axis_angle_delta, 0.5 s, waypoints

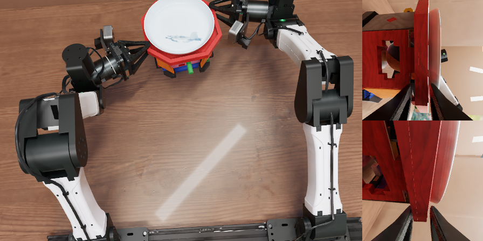R 588 -54 161, 20 98 -4, -1 4 100, 22. L 479 131 155, 48 -87 -4, -1 -5 100, 23. Camera 30 52 850, 33 0 -94, -6 -100 -2

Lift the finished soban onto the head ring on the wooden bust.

right position: 0.0 0.0 0.0; gripper: 3.0
left position: -0.1 0.1 0.0; rotation: -0.41 0.58 0.70 0.7; gripper: 3.0
